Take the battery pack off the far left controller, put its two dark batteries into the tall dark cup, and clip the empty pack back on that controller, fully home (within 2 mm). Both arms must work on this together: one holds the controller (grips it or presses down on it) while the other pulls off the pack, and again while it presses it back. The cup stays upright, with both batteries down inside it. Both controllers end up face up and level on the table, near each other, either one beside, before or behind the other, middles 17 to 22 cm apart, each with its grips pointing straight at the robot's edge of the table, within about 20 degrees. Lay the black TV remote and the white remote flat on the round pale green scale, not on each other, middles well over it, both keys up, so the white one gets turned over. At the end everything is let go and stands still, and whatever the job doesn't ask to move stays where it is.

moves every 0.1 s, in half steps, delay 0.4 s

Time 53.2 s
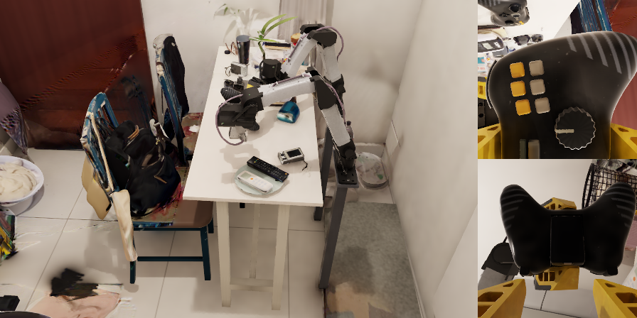C540 R501744624449489415484599497048 L491746611478537590403483483067

hold
hold
R494500491
R488500482
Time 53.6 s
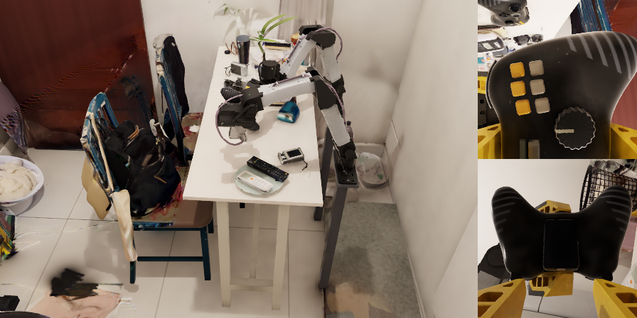C540 R501745623448489415483599497048 L491746611478537590403483483067

R486500475
R485500473
R486498477
R487498478
R493498487
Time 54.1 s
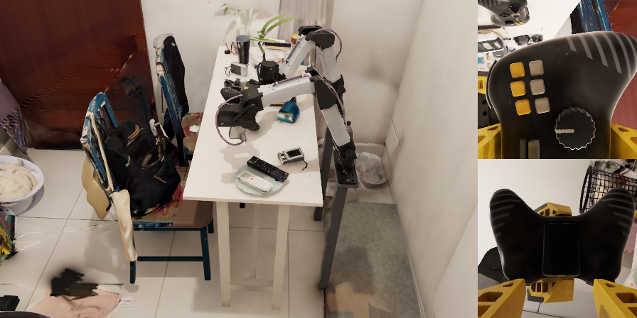C540 R499745621449489415483599498048 L491746611478537590403484483067

R497500486
R497500486
R498498484
R502496481
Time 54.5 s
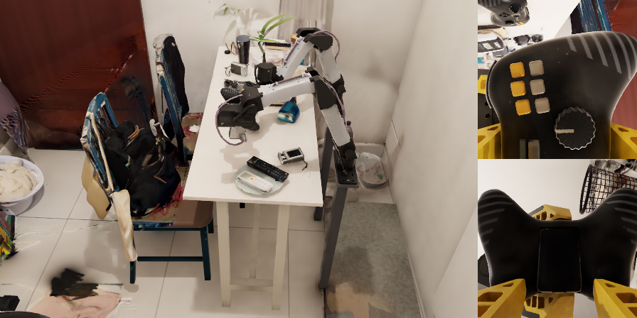C540 R497745617449489415483599498048 L491746611478537590403484483067

R503496479 L501498506
R505494476 L502498508
R506494480 L502498510
R508492482 L503498512
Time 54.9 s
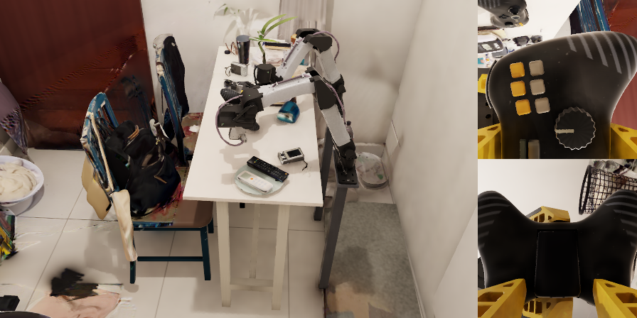C540 R496745616448490415484599498048 L490746610477537590403484482067

R512492481 L503496512
R514492480 L503496512
R514492480499494502500 L502496510
R516492482499494502500 L502496508
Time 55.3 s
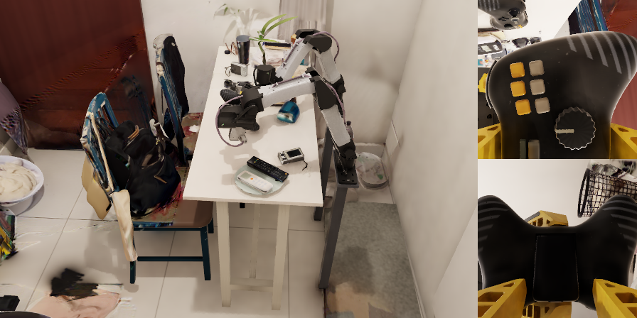C540 R495746616446490416484599499048 L490747609477538590403483482067

R518494481499492502500 L501498506
R518494481499490502500 L501498506
R518494481499490502500 L501498506
R518494481499490502467 L501498506
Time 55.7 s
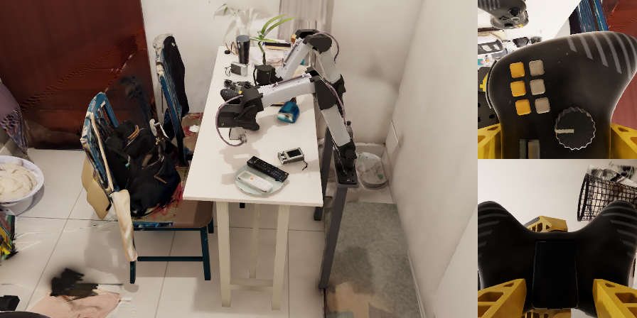C540 R494746616444490418484599499048 L490746610477537590403483482067

R518494481499490502467 L501498506
R517498484500492500482 L501496506
R517498484500492500482 L501496506
R517498484500492500482 L501496504
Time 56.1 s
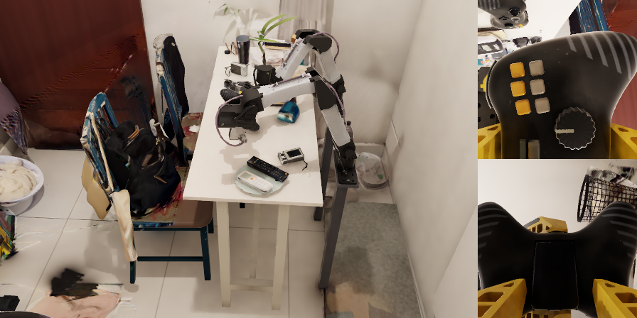C540 R494745616444489418484599498033 L490747610477538590403483483067

R517498484500492500490 L501496506
R517498484500492500490 L501496506
R517498484500492500490 L501496506
R517498484500492500490 L501496506
R517498484500492500490 L501496506
R517498484500492500490 L501496504
R517498484500492500490 L501496506
R517498484500492500490 L501496506
R517498484500492500516 L501496504
R517498484500492500516 L501496506
R519498483500490500513 L501496504
R522496480500488500500 L501498504
R523496482500488500500 L501498504
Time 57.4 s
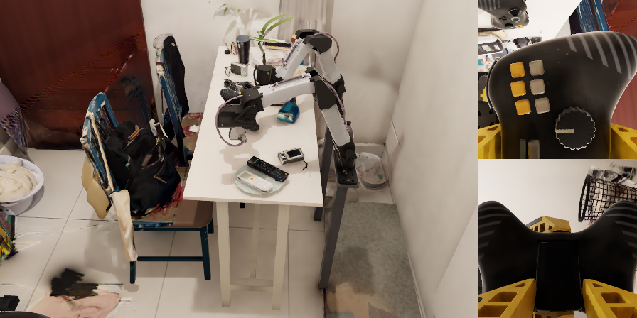C540 R494745616444489418484599498035 L490746610477538590403484482067

R523496482500488502500 L501498504
R526496498500488502500 L501498504
R530496513500488500500 L501498504
R536498529500488500500 L501498504
R541500542500488500500 L501498504
R535498537500488500500
R521496520500492498500 L499496494
R505496511 L498498492
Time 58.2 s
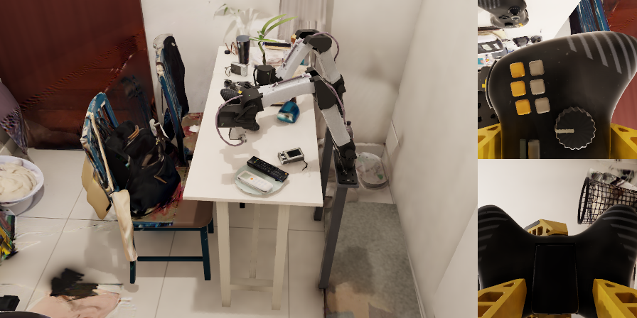C540 R494746617443489419483599498048 L491746611478537590403484483067

R496494507 L498498492
R492492502 L498498492
R492492502 L498498492
R490492500 L499498494
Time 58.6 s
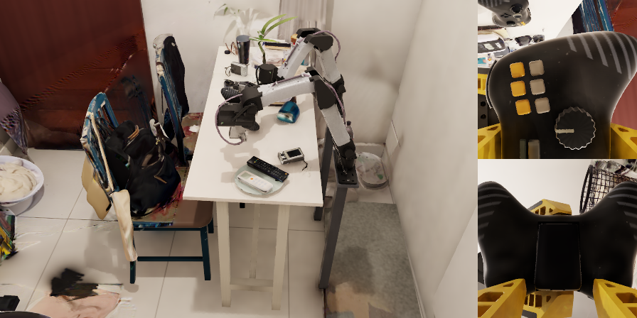C540 R498746617449489415482598498048 L491746612479537590403484484067

R487492499 L500500498
R487494499
R488494495
R490494492 L501502506
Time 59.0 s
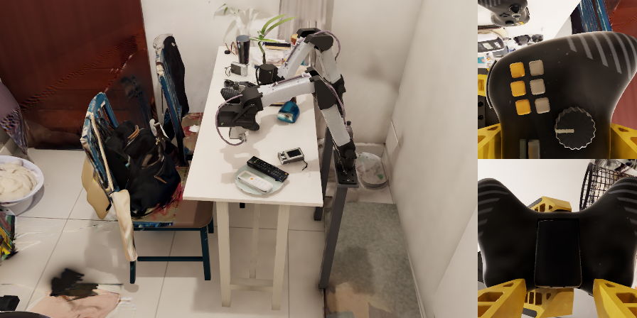C540 R498745616449489414483599498048 L491746611478536591403484483067

R492494492 L501502506
R492494494 L502502510
R493494497 L503502512
R493494497 L503502514
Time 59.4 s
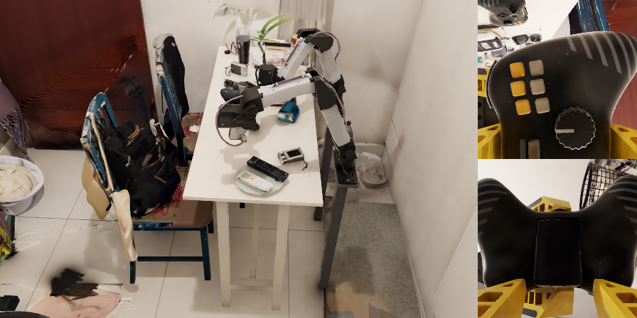C540 R498745614449490415483599498048 L490746610477536590403483482067

R494494499 L505502513
R494494499 L505502513
R494494499 L503502514
R494494499 L505502513
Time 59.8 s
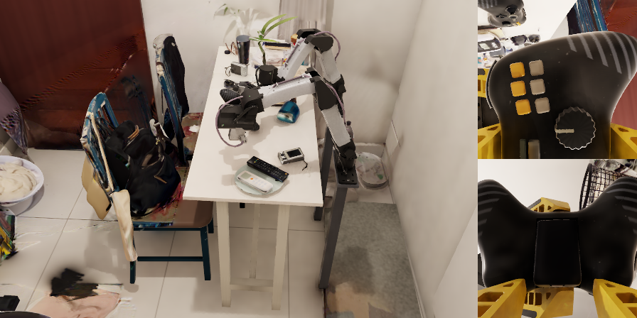C540 R498745614448490415484599498048 L490746609476536590403483481067

R494494499 L505502513
R493494514 L503502514
R493494530 L503502514
R492496543 L503502514
R492496553 L505502513
R488496544 L505502513
R487496530500506498500 L504502507
R482494519498508499500 L503502503
R478492513498510499500
R477492514498510499500
R477490507498508499500
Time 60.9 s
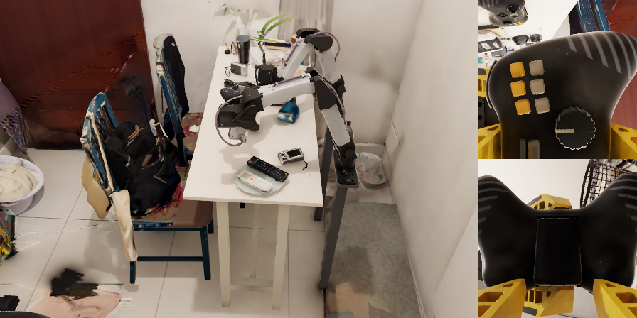C540 R498745615451489414483598498048 L490746610477536590403483483067

R478490503498508499500
R478490501498508499500 L501502504
R481490496498510499500 L501502506
R482490494498510499500 L502500508
R484488493496510501500 L502500510
R485488495496510501500 L503500512
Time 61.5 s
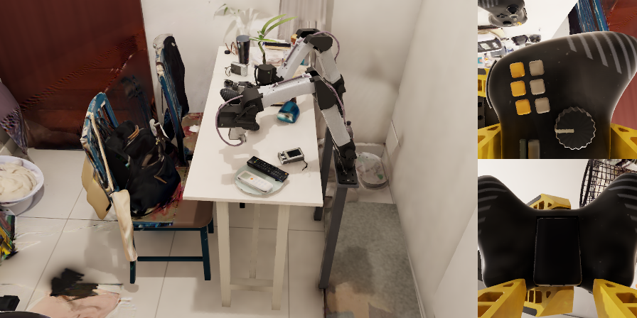C540 R498745614452490413483599498048 L490746610477536590403483482067

R485488497496510501500 L503500514
R485486499496508501500 L504498516
R485486499496508501500 L504498518
R485486499496508501500 L504498518
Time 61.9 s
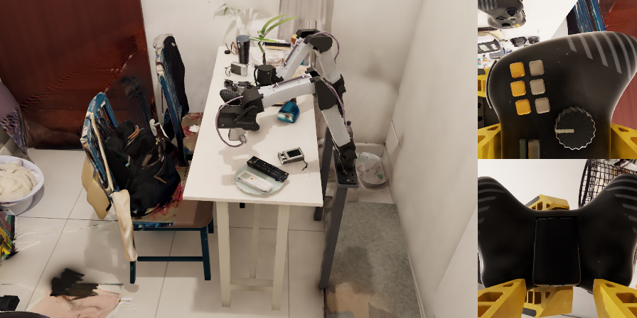C540 R498746613451491413484599498048 L490746609476537590403483481067

R485486499496508501500 L504498518
R486484501496508501500 L504498518
R486484501496508501500 L504498518
R485484516496508501500 L506498517
R485486532496508501500 L506498517
R484484545496508501500 L504498518
R483486557496508501500 L504498518
R480486546496510501500 L506498517
R479486532496510499500 L505498511
R474484521496512499500 L504498507
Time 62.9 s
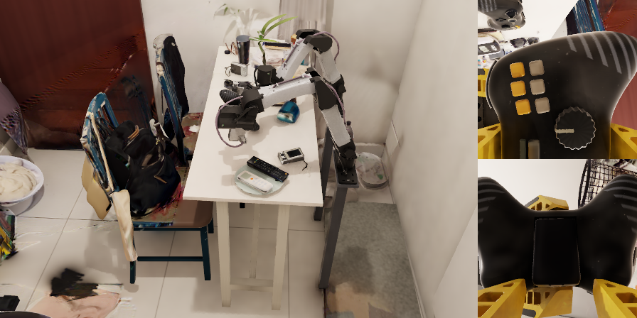C540 R498746613451491413484599498048 L490746609476537590403483481067

R473482515496514499500 L504498507
R471482515496514499500 L504498507
R472482511496514499500 L504498507
R470480505496514501500 L504498509
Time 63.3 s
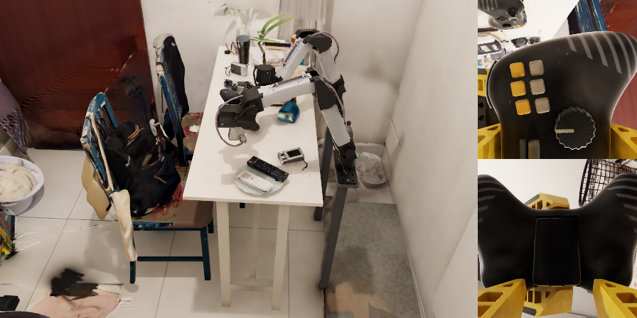C540 R498746614453491412484599498048 L490746610477537590403483482067

R470480503496514501500 L504498509
R471480501494514501500 L505498511
R475480498494514501500 L506498515
R477480497494514501500 L506498517
R477480499494516501500 L507498519
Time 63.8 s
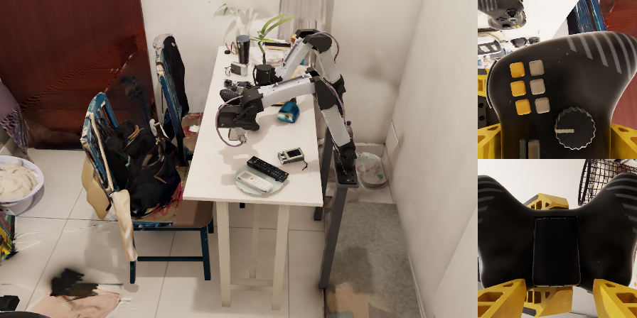C540 R497746614453491412485599498048 L489746609476537590403483481067

R478480501496514501500 L507498521502506500490
R476480504496514501500 L507496523502506500490
R478480503494512501500 L507496523502506500490
R478478503495514503500 L508496525504506499490
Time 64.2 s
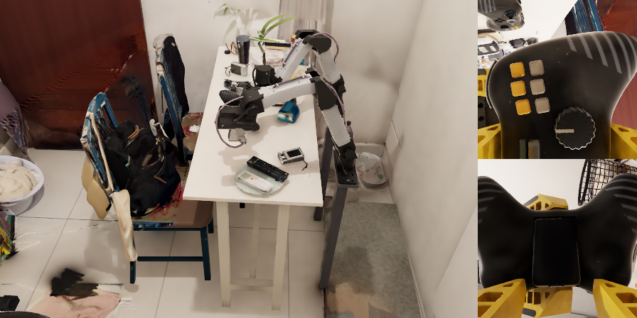C540 R497746613453491412485599498048 L489746608475538589404482480067

R479478505495514503500 L508496525504506499490
R479478505495512503500 L508496525504506499490
R481478505495512503500 L510496524503506497490
R481478505495512503500 L510496524503506497490
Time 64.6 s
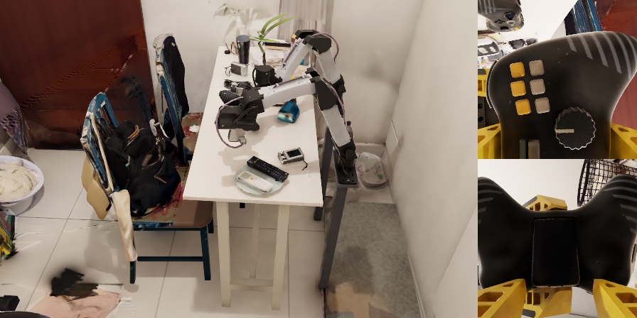C540 R497746612452492412485599499048 L489747607475538589404482480067

R482480512495512503500 L510496524504506499490
R484482520495512503500 L510496524504506499490
R486484520495512503500 L510496524503508497490
R488486526497512503500 L510496524503508497490
R488488529496512501500 L510496524504506499490
R489490533496512501500 L508500525503506497490
R491492533496512501500 L510500524503506497490
R493492530496510501500 L510500524503506497490
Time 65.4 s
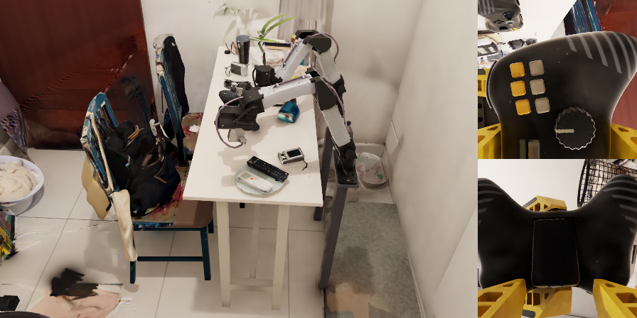C540 R497746612452491413484599498048 L489746607474538589404482480067

R493492524498510500500 L509500522503506497490
R494492518498510499500 L509498520503506497490
R494492518498510499500 L509498520503506497490
R494490520498510499500 L509498520503506497490
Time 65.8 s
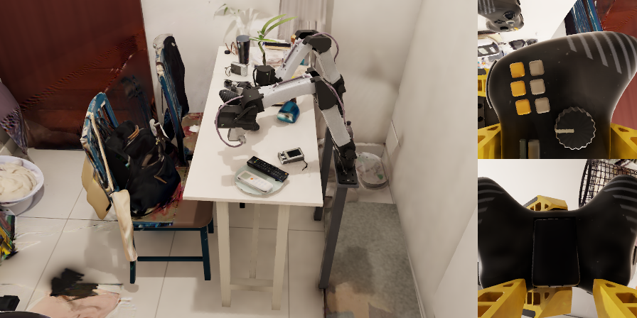C540 R497746613452490413484599498048 L489746608475538589404482481067

R494490520498510499500 L509498520503506497490
R494490520498510499500 L509498520503506497490
R494490520498510500500 L509498520503506497490
R494490520498510499500 L509498520503506497490
R494490520498510499500 L509498520503506497490
R494490520498510499500 L509498520503506497490
R500492533498510500500 L509498520504506499490
R502494545498510499500 L509498520504506499490
R506494552498510499500 L509498520505504497490
R504494551498510499500 L506496515506504499490
R502494551498508499500 L506496507505502497490
R500492551498508499500 L502494501
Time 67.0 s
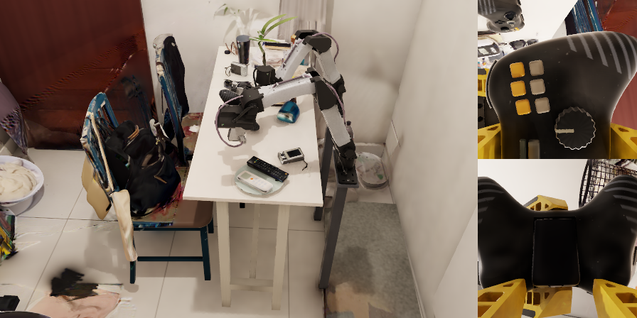C540 R497746614451490413484599498048 L489746609476539589403482482067

R498494554498508499500 L500494500
R497496556498508499500 L497496497
R497500556499510496500 L499500494
R494502561499510494500 L498502492
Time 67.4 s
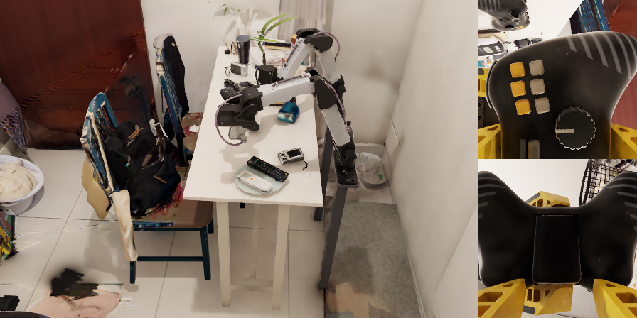C540 R499746615451489413483598498048 L490747611478538590403484484067

R491498558499512496500 L498504490
R486494555497512497500 L498506490
R485488551498512499500 L498506490
R485486549496514499500 L496506491
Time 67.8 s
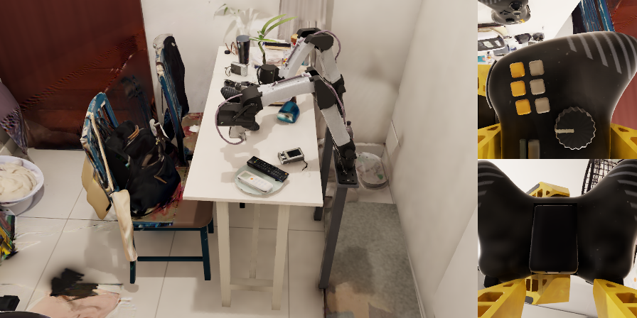C540 R502747617453490412483598498048 L491745612479535591403484484067

R485486549496514499500 L496506493
R485488549498514499500 L497506495
R485490541498512499500 L497506495
R489494523498508499500 L499506496
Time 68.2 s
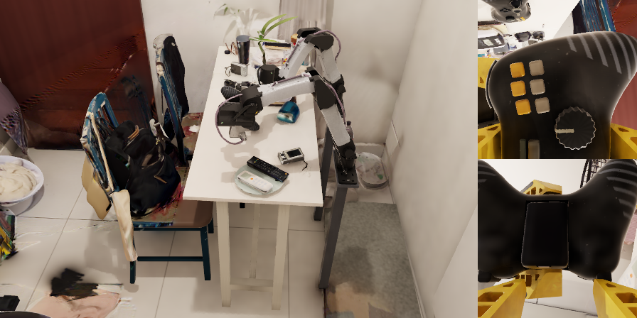C540 R502748617453490412483599498048 L491745612479535591403484484067

R494502510 L497504497
R497504505
R497502503
hold
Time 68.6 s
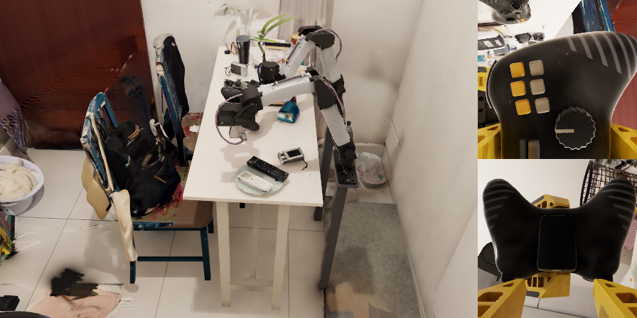C540 R501745623450489414483598497048 L491746612479536591403484484067

hold
hold
hold
R494498493
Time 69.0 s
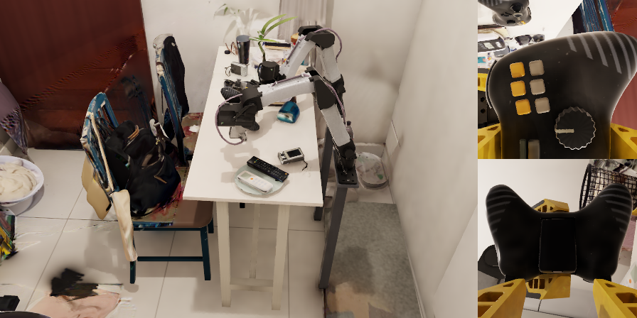C540 R500746623449489415484599497048 L491746612479537591403485484067

R490496486
R487496480
R487494480
R485498479
R484504475
R481506472
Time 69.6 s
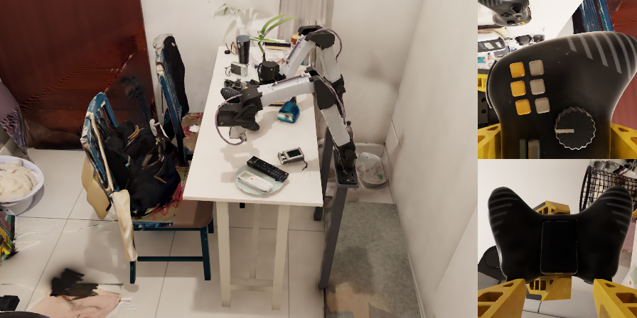C540 R500745623448489415484599497048 L491746612479537591403485484067

R482512469
R487520470
R492522473503496495500
R496520472503496495500
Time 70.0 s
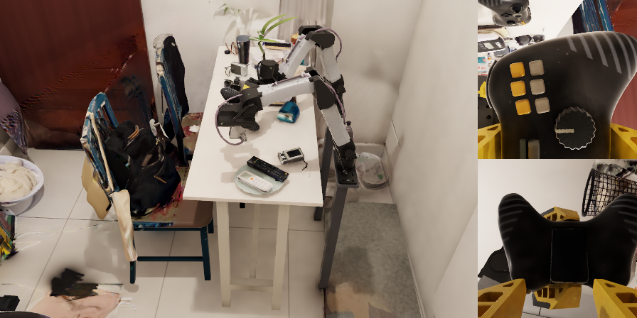C540 R498742623447487416482598496048 L491746612479537591403485484067

R498518474503496497500
R498518474503496497500
R498518474503496497500
R499516480
